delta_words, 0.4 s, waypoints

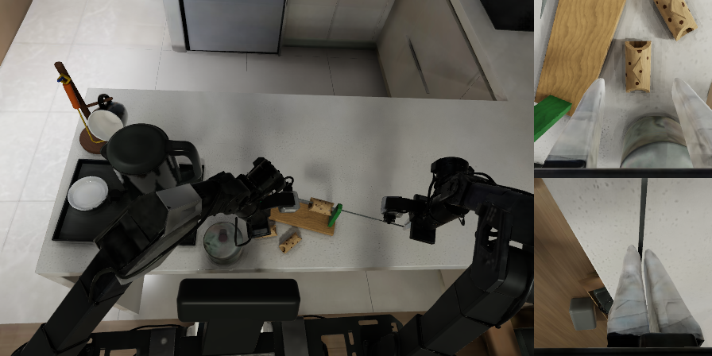R 419 761 302, 3 99 13, 24 -14 96, 3. L 65 775 310, 38 91 12, 15 7 -99, 51. Camera 871, 8 87 48, 100 -9 0

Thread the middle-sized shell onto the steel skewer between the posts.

R right 0 tipaway 0 close 3 L left 11 down 19 near 3 tipnear 3 ccw 2 tipleft 2 open 1
